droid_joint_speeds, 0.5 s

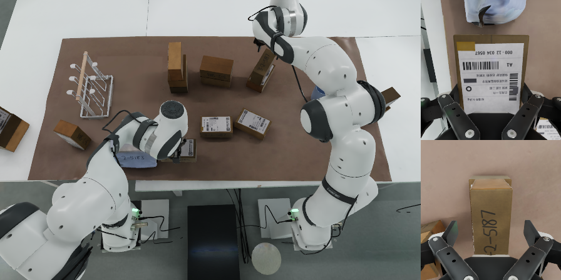R joints 24 25 -16 -84 5 109 41, 665 -248 156, 0 0 -100, -50 -87 0, 88. L joints -14 -38 -41 -154 -23 120 -121, 230 153 102, 0 7 -100, 100 -2 -1, 85. Camera -140 10 1135, 37 1 -93, -1 -100 -1

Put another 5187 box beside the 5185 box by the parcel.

[-0.01, 0.04, 0.01, -0.06, 0.01, 0.10, -0.01, 0.00, 0.01, 0.14, -0.07, -0.10, -0.02, 0.25, -0.02, 0.49]
